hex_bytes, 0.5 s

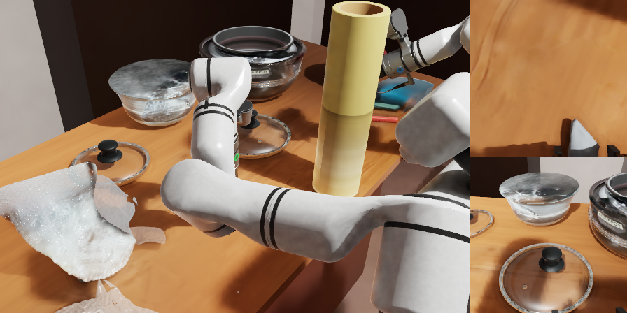R 233 471 997, -72 58 37, 46 0 89, 62. L -16 599 704, 4 98 21, 97 1 -22, 54. Camera 630, 0 55 83, 100 0 0

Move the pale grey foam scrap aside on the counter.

80080080080080080000080080486D800800800208
